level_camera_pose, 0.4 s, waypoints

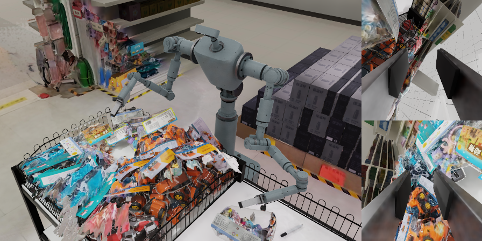R -422 1088 1668, -43 48 -76, -17 79 59, 33. L 295 1175 1017, -96 10 -26, 7 -79 -60, 40. Camera 1458, 0 56 83, 100 0 0
R395772667457548424483579559033 L574794504404510474507421440040

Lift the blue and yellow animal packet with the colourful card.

R391803687492554416455573552033
